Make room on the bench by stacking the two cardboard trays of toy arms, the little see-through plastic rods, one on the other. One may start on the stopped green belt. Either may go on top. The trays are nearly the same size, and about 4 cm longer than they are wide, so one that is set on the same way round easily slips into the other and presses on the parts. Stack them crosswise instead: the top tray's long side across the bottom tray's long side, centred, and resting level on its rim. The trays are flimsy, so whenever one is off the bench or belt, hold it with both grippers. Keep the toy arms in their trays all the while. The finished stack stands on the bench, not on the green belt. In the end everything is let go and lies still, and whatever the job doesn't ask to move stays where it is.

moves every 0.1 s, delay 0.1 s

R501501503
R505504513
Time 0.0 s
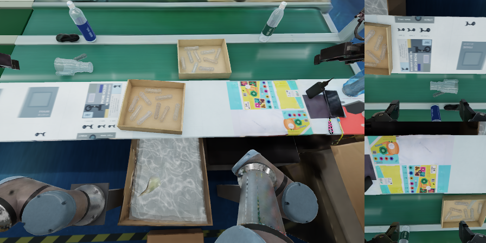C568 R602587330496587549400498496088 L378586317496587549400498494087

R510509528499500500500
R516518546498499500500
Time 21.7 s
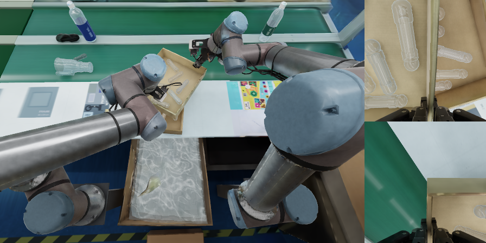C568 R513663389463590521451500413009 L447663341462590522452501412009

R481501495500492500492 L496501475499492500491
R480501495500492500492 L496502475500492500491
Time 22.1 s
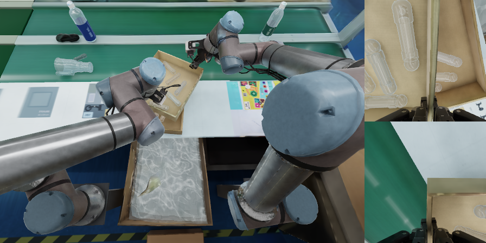C568 R509663388461590518457500410009 L446663335461590519458501409009

R484501496500494500492 L497502480500494500491
R483501495500493500492 L498502480500494501491
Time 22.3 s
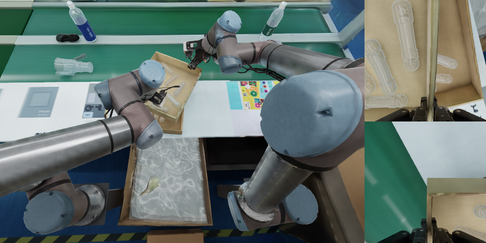C568 R507663387461590517460500409009 L445663333461590518460501408009

R482502495500493501492 L497502478499493501491
R480502494500492501492 L497503476499492501491
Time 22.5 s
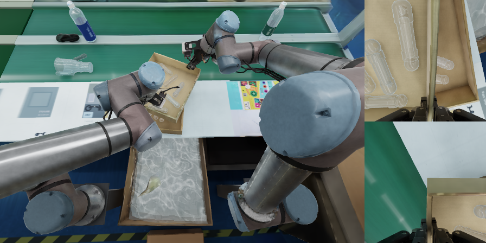C568 R505663386461590516462500408009 L445663330460590517463501407009

R479502493500492501492 L497503475499492500491
R478502493500492500492 L497503474500492500491
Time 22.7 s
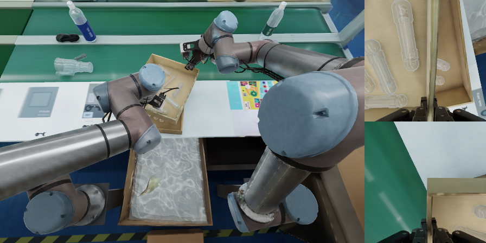C568 R503663385460590515465500406009 L444663328459590516466501406009

R478502493500491500492 L497503474500492500491
R478502493500491500492 L497503474500492500491
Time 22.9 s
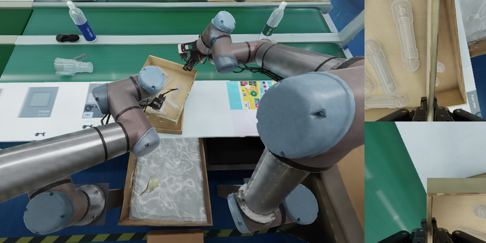C568 R500664384459590514468500405009 L444664325459590514469501405009

R483502495500493500492 L498502480500493500491
R483503495500493500492 L498503481500493500491
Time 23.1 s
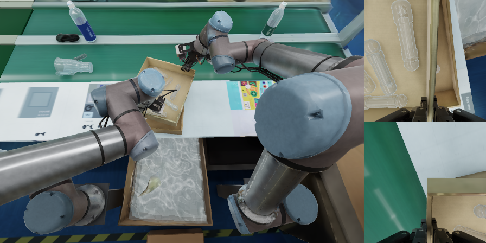C568 R498664383459590512472500404009 L443664322458590513472501404009

R482503495500493500492 L498504480500493500491
R481504494500493500492 L498504479499493500491
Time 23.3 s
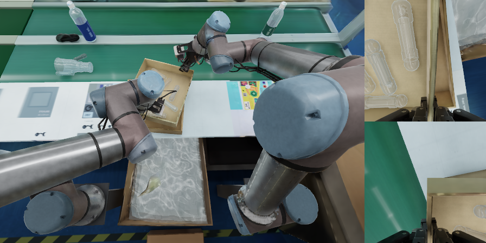C568 R496664382459590511474500403009 L443664320458590512475501403009

R480504493500493500492 L498504479499493500491
R481504494500493500492 L499504479499493500491
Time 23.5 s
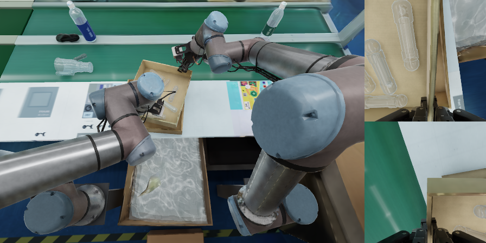C568 R494664382458590510477500403009 L443664317458590511478501403009

R481504494500494500492 L499504481499493500491
R483503495500494500492 L499504482500494500491
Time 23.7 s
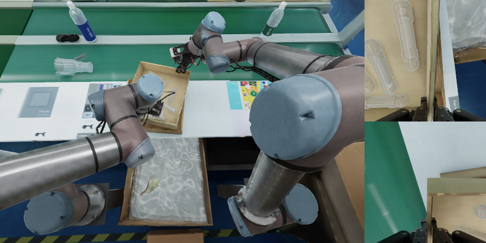C568 R491665381458590508480500402009 L442665315458590509480501402009

R484503495500495500492 L499504483500495500491
R486503496500495501492 L499504485500495500491
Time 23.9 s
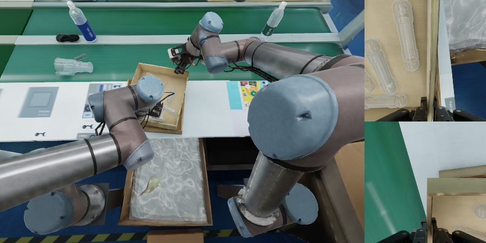C568 R489665380458591507482500402009 L442665313458590508483501401009

R487503496500495501492 L500503486500496500491
R488502497500496501492 L500503488500496500491
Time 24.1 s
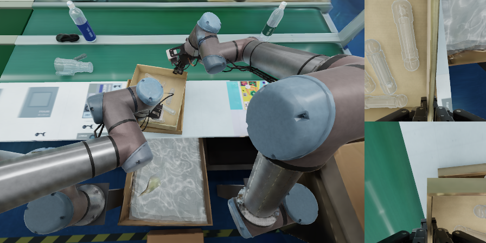C568 R488665379458590506484500401009 L442665311457590507485501401009

R490502497500496500492 L500503489499496500491
R491502498500497500492 L500502490499497500491
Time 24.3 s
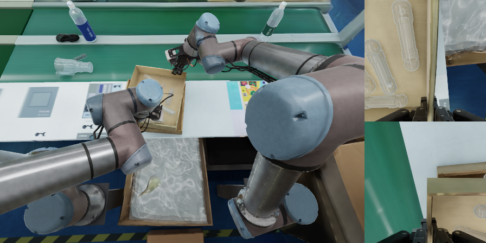C568 R486666378457590506486500401009 L442666310457590507487501401009

R492502498 L500502491499497500491
R492501498500497500492 L500502492
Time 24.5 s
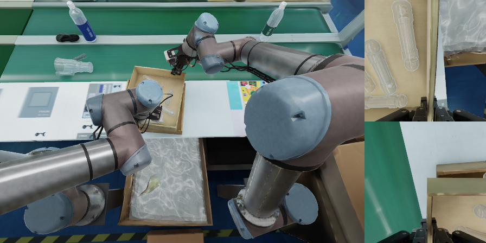C568 R485666378457590505487500401009 L441666309457590506488501401009

R493501498 L500502492500497501491
R493501499 L501502493
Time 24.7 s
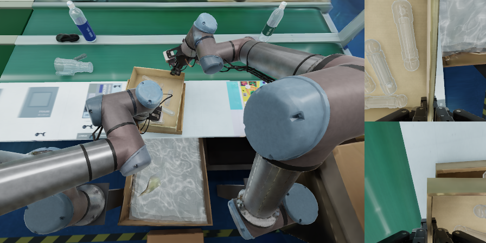C568 R484666378457590505488500401009 L441666308457590505489501401009

R494501499501498500492 L501502493
R494501499 L501501494
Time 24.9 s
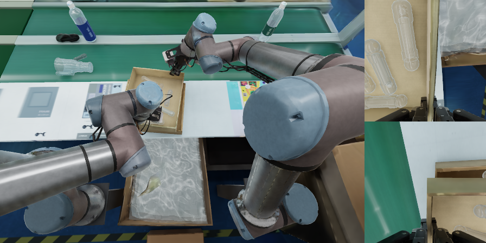C568 R484666377457590504489500401009 L441666307457590505490501401009

R495501499500498500492 L501501494499498500491
R495501500 L501501495
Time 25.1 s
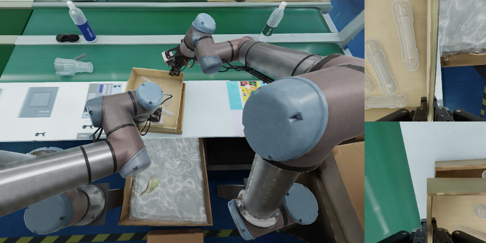C568 R483666377457590504490500401009 L441666306457590505491501400009

R495501500 L501501495
R495501500500498500492 L501501495
